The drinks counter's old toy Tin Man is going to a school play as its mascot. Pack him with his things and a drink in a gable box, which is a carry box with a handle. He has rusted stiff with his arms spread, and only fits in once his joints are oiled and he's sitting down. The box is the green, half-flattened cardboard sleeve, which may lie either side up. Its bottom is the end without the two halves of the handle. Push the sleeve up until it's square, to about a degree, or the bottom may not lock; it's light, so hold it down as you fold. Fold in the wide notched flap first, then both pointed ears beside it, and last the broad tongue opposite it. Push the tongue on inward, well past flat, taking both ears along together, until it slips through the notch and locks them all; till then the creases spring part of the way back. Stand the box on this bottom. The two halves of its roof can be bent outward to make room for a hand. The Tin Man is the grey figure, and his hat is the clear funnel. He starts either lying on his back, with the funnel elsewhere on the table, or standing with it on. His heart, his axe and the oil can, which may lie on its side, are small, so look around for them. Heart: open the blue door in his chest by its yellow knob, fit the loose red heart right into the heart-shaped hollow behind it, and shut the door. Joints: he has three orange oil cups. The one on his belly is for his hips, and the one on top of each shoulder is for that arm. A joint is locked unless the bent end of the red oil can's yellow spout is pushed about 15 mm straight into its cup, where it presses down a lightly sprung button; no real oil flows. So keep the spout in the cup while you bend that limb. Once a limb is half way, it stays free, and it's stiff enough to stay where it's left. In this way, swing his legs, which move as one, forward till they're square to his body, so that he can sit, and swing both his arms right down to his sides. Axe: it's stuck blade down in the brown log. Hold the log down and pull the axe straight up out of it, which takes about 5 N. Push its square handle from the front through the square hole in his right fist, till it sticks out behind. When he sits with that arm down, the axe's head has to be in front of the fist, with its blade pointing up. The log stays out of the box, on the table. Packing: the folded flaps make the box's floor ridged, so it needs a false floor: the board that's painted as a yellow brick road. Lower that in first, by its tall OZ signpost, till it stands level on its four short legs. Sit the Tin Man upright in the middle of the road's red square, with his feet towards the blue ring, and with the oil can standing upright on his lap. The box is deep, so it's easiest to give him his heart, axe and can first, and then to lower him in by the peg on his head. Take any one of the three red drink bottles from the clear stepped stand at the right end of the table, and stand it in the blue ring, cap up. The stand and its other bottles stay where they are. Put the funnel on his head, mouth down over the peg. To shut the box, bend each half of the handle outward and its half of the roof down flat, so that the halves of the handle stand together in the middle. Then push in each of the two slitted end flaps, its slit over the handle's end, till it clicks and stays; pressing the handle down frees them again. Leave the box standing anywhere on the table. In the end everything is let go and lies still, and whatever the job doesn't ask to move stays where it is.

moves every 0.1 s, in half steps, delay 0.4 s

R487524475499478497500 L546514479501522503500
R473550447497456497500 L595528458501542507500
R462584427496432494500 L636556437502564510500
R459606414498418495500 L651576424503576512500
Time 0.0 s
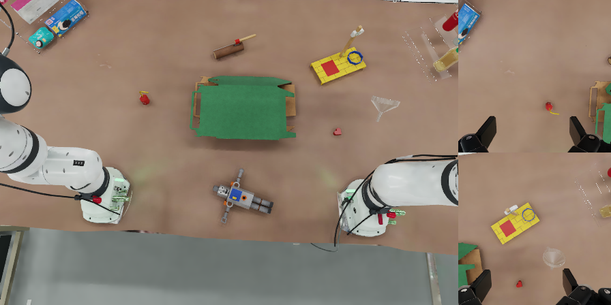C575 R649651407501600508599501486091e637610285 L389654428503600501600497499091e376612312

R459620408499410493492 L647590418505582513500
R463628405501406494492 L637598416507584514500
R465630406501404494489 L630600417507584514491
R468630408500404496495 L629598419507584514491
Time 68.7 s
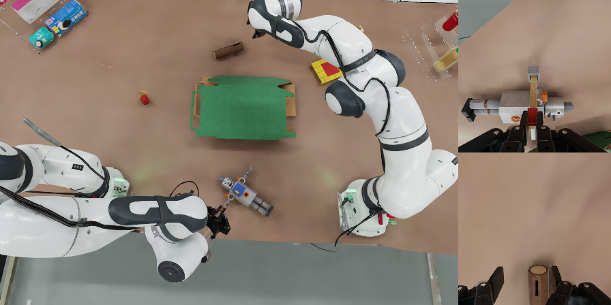C575 R525752458483597515537521410064e594668343 L493751262532583546418500557013e389617258

L497506503
L497502503
L497502503
L497502503
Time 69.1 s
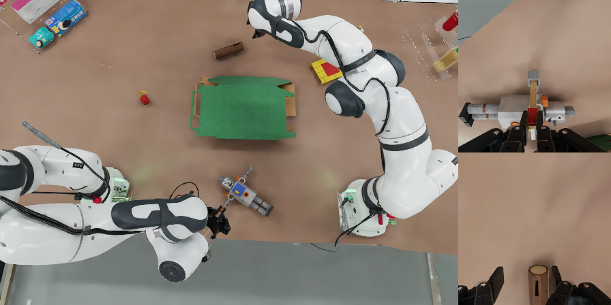C575 R525752458483597516537521410064e594668343 L494753262532582547418500557013e389619255

L497502503
L497502503
L497502503
L497502503497502501517
L497502503497502501517
L497500501499500502517
L498498499499500502509
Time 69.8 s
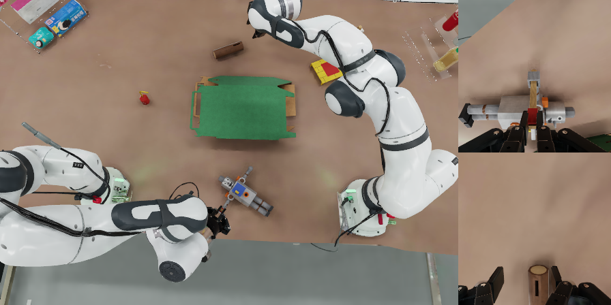C575 R525752458483597516537521410064e594668343 L494753262532582547418500557013e390619255

L499498497
L497498497
L498498495
L498498495
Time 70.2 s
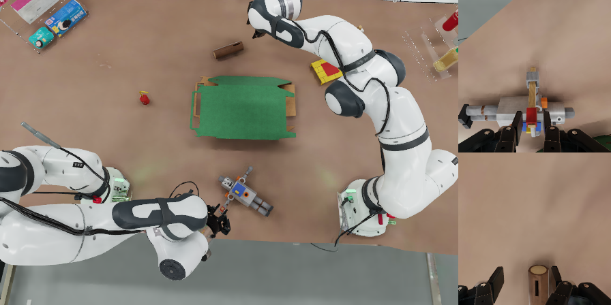C575 R525752458483597516537521410064e594668343 L493754263532583546418500557030e390619255

L498498495
L498498495
L498498495
L491478485
L483460475
L476442465
L472432464
L482424521494478508500
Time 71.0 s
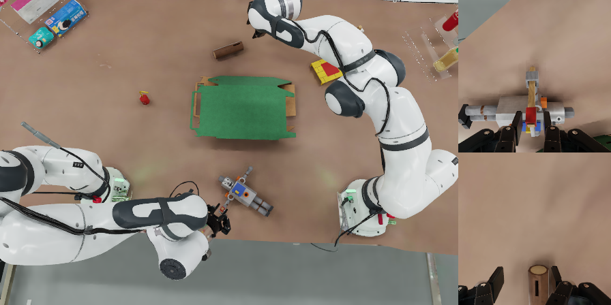C575 R525752458483597516537521410064e594668343 L493754263532583546418499557030e389619256

L493420582490458518500
L503442639479436528500
L508468667469426537500
L497496676457422543500
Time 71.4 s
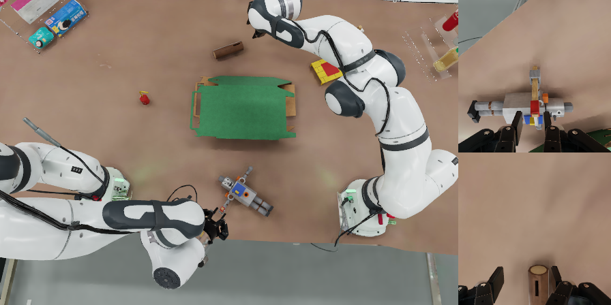C575 R525752458483597516537521410064e594668343 L491745259531582547417499556030e388615264

L491512671450422544500
L471516662441424540500
L458510656437424534500
R502486444500478485500 L437504649435428524500
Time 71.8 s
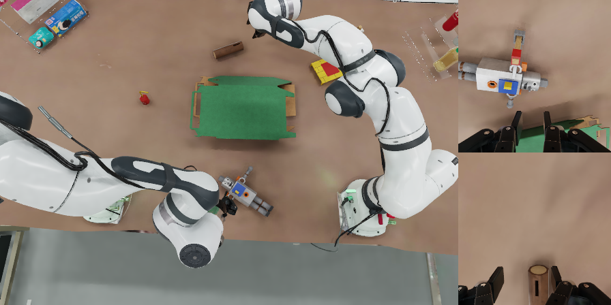C575 R525752458483597516537521410064e594668343 L493735284504588546403492525030e393613286

R505474389501458468500 L421498647436430518500
R507468333503438453500 L404494639435432509500
R514464294504426445500 L395494635435432500500
R524464275506420441495 L386492627437434490500
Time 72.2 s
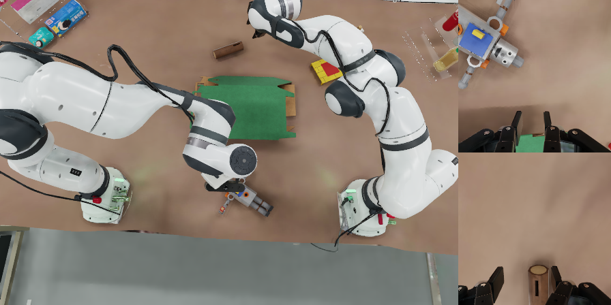C575 R525752458483597515539521410064e593665341 L488737311475596512403476490030e397615309

R537470270508416442495 L377496621437434484500
R544476270510414448490 L365500609441436474500
R545480273511412450493 L360502600445434467500
R546482276511408455489 L356502590451434457500
